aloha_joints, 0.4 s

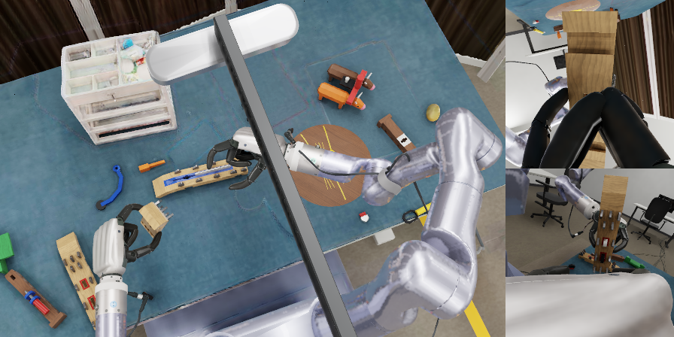R joints 45 -78 10 -94 -96 57 41, 342 -11 242, -42 88 -20, 82 46 33, 52, tips -16 92 122, -32 130 144, -31 74 86, -43 74 67, -58 71 57. L joints -12 -85 -2 -114 82 77 0, 311 153 199, 21 -97 -16, 96 17 22, 45, tips 23 92 123, 45 125 144, 34 77 77, 47 83 63, 62 81 51. Camera -24 59 1262, 33 -12 -94, -35 -94 0
[-0.216, -1.487, -0.036, -1.988, 1.426, 1.337, 0.006, 0.48, 0.023, 0.092, 0.123, 0.045, 0.125, 0.144, 0.034, 0.077, 0.077, 0.047, 0.083, 0.063, 0.062, 0.081, 0.051, 0.790, -1.355, 0.177, -1.638, -1.684, 0.993, 0.721, 0.54, -0.016, 0.092, 0.122, -0.032, 0.130, 0.144, -0.031, 0.074, 0.086, -0.043, 0.074, 0.067, -0.058, 0.071, 0.057]

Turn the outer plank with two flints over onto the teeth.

[-0.303, -1.418, -0.081, -2.119, 1.230, 1.272, 0.193, 0.00, 0.023, 0.091, 0.124, 0.045, 0.125, 0.144, 0.034, 0.077, 0.077, 0.047, 0.083, 0.063, 0.062, 0.081, 0.051, 0.698, -1.238, 0.147, -1.704, -1.696, 1.027, 0.647, 0.60, -0.016, 0.092, 0.122, -0.032, 0.129, 0.144, -0.031, 0.074, 0.086, -0.043, 0.074, 0.067, -0.058, 0.071, 0.057]
